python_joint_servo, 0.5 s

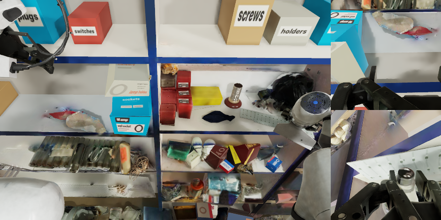R joints 79 -50 -115 -139 -133 138 106, 486 -564 382, 47 -40 -79, 66 76 0, 34. L joints 2 -63 8 -161 6 127 5, 349 365 736, 47 2 -88, 0 100 2, 88. Camera -110 -2 1035, 72 2 -69, 2 -100 0
right.servo_j([1.387, -0.876, -2.013, -2.434, -2.315, 2.406, 1.850])
right.gripper.move(0.034)
left.servo_j([0.043, -1.091, 0.140, -2.806, 0.103, 2.210, 0.083])
left.gripper.move(0.088)

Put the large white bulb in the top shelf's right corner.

right.servo_j([1.408, -0.888, -2.028, -2.412, -2.298, 2.400, 1.851])
right.gripper.move(0.000)
